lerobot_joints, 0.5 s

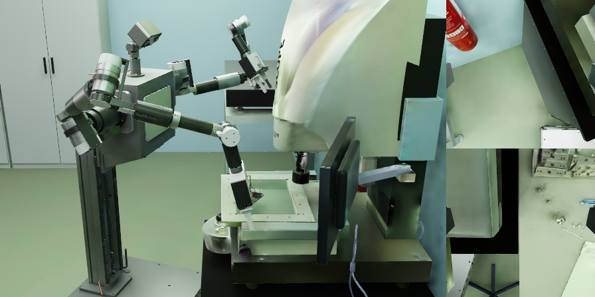R joints 31 58 -45 -79 120 57 11, 593 -399 122, 24 10 -97, 36 -93 -1, 82. L joints -9 44 -44 -114 97 -118 121, 416 408 332, 57 -1 -82, 0 -100 1, 82. Camera 995 -1738 857, -32 88 -34, 94 34 0
{"right_j1.pos": 30.8, "right_j2.pos": 57.6, "right_j3.pos": -44.7, "right_j4.pos": -78.5, "right_j5.pos": 119.5, "right_j6.pos": 56.9, "right_j7.pos": 10.9, "right_grip.pos": 100, "left_j1.pos": -8.9, "left_j2.pos": 44.0, "left_j3.pos": -43.6, "left_j4.pos": -113.9, "left_j5.pos": 97.4, "left_j6.pos": -118.5, "left_j7.pos": 120.8, "left_grip.pos": 100}

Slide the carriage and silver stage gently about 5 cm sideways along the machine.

{"right_j1.pos": 28.8, "right_j2.pos": 58.2, "right_j3.pos": -44.8, "right_j4.pos": -77.9, "right_j5.pos": 118.9, "right_j6.pos": 55.8, "right_j7.pos": 10.7, "right_grip.pos": 1, "left_j1.pos": -8.9, "left_j2.pos": 44.0, "left_j3.pos": -43.6, "left_j4.pos": -113.9, "left_j5.pos": 97.4, "left_j6.pos": -118.5, "left_j7.pos": 120.8, "left_grip.pos": 100}
